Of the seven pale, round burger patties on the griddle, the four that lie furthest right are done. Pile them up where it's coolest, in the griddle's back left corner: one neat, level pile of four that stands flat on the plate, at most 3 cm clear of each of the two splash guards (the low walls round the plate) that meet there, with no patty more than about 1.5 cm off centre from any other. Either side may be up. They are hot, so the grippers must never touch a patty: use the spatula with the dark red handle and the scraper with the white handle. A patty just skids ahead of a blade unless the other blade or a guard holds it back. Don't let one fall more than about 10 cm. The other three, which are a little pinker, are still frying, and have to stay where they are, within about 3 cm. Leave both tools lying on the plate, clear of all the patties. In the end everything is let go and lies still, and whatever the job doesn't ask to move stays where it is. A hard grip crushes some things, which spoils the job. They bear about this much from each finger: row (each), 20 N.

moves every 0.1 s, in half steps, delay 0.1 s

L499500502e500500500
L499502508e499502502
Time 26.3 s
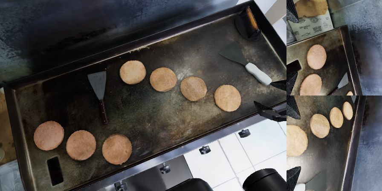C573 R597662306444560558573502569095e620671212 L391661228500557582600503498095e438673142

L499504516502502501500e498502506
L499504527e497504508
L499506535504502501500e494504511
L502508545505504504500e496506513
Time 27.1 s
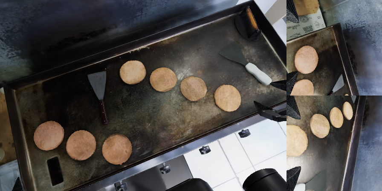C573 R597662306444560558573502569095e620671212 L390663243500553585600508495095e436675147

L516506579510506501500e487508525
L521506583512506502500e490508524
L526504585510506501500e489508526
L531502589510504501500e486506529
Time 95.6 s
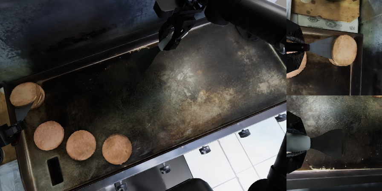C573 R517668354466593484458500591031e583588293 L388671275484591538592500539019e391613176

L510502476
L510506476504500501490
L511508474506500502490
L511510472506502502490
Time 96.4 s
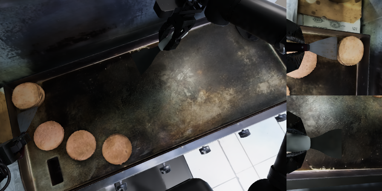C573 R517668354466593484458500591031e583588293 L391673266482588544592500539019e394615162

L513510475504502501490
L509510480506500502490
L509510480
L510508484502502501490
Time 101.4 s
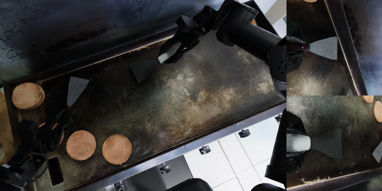C573 R518689350437572472458499591030e591612296 L422689294520557580597498477019e393620165

R499518496496500505490 L517520518503510499490
R501512496 L513514511500506500490
R499512497497500503490 L511516510502506501490
R499512497496500505490 L514516515504510499490
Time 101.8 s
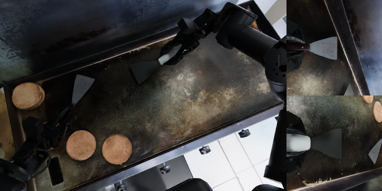C573 R518692350435570470458499591030e591616296 L425692297525555579596498471019e392620169

R501520496496500505490 L518522516503510499490
R499520496496500505490 L515520518503508499490
R499518496496500505490 L519520519504510499490
R499518496496500507490 L517520518504510501490
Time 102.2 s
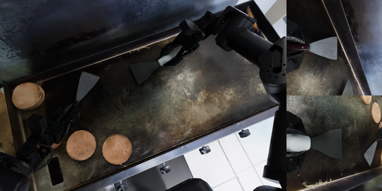C573 R518694349432566469458499591030e590620296 L428694301531552580593499464019e392621174

R501518498496502507490 L518522516502510501490
R501516498 L511514512501506498490
R499516497 L505518504
R497518497 L503520499
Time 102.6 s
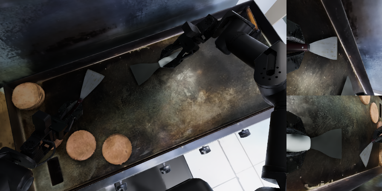C573 R518697349430563468458499591030e589624296 L430697305535551579591500460019e391623179

R499514497500500500532 L503518497500500500523
R498508499500500500532 L501510498500500500523
R500502500500500500528 L501506498498500499519
R499504497500500500513 L501506498498500499508
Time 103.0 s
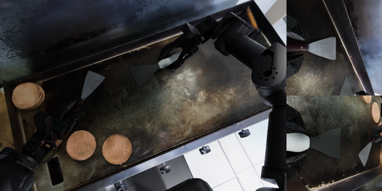C573 R518698349429563468458499591053e588625296 L430699305535550579591500460035e391623180

R499504497 L503504499
R501504498 L503504499
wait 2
R501462498 L501462498
R500422500 L500422500
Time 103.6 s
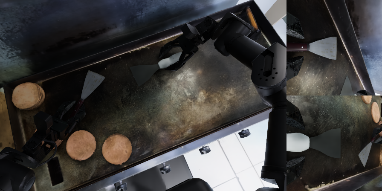C573 R518698348430563468458499591061e589624295 L431699304535551578591499460039e391623179

R500384506502500501514 L497380508504500501536
R500374506502500501514 L497370508504502501536
R500418506502500501511 L497414508506502502527
R501468504502500501505 L496462507506500502511
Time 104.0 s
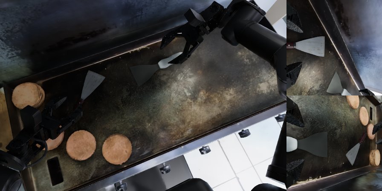C573 R518679348430564468458500591072e594612295 L431680304536552578591499459068e391619174

hold
hold
hold
hold
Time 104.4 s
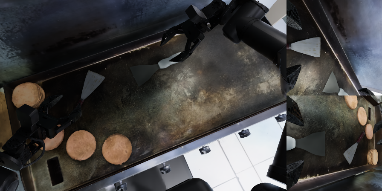C573 R518677349430564468458499591074e595611295 L431678304536551578591499459074e392618173

hold
hold
hold
hold
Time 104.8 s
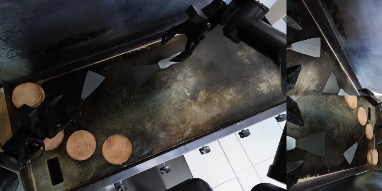C573 R518677349430564468458500591074e595610294 L431677304536551578591499459074e392618173

hold
hold
hold
hold
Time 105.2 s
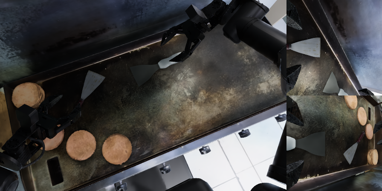C573 R518677349430564468458500591074e595610294 L431677304536551578591499459074e392618173

hold
hold
hold
hold
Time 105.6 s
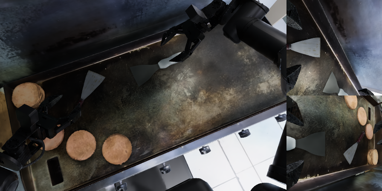C573 R518677349430564468458500591074e595610294 L431677304536551578591500459074e392618173

done
